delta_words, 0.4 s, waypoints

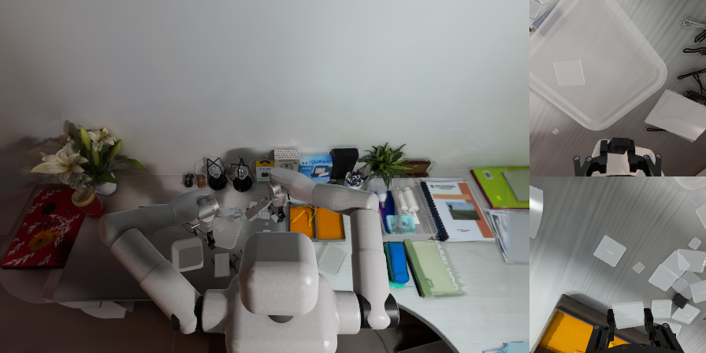R 51 1161 597, -1 100 -1, -50 0 86, 36. L -242 1171 482, -11 99 -7, 53 0 -85, 24. Camera 1234, 0 82 57, 100 0 0

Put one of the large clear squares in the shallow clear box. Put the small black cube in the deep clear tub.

R up 1 away 1 tipaway 0 close 14 L right 3 up 8 away 1 tipaway 1 cw 1 tipright 3 close 17
